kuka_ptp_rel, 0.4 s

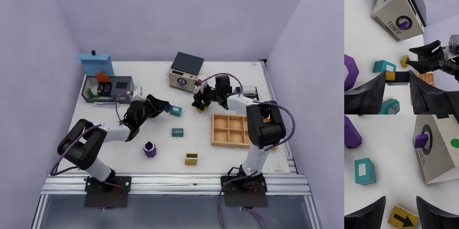R joints 14 106 61 3 -38 -30, 413 -108 66, 42 73 -54, 87 -50 -1, 62. L joints -29 91 32 44 1 -56, 354 60 115, 82 -50 -28, -7 -58 81, 44. Camera -150 10 957, 47 1 -88, 0 -100 -1

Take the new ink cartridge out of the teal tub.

L: PTP_REL {A1 3.02, A2 1.36, A3 -0.05, A4 2.40, A5 4.68, A6 -2.41}
L: GRIP(0.0)
